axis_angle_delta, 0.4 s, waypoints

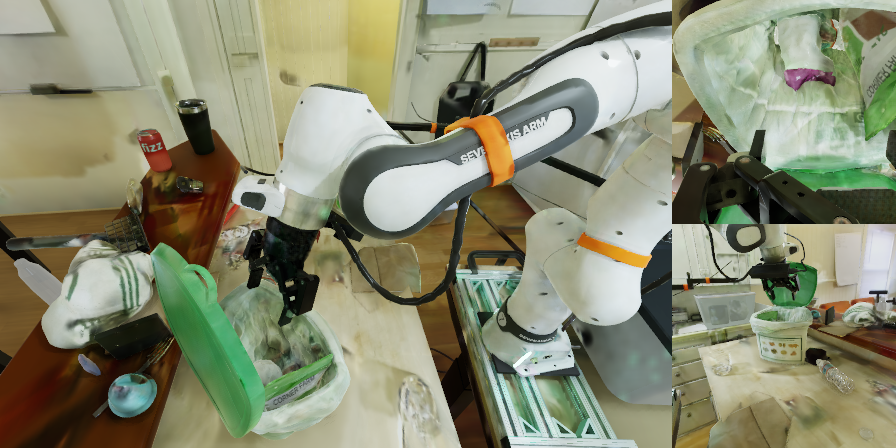R 576 135 285, 32 30 -90, -70 72 -1, 89. Camera 455 408 727, 2 -73 -68, -100 -3 0

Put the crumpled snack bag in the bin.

position: 0.3 -0.3 1.4; rotation: 0.36 0.89 0.29 0.4; gripper: 8.9
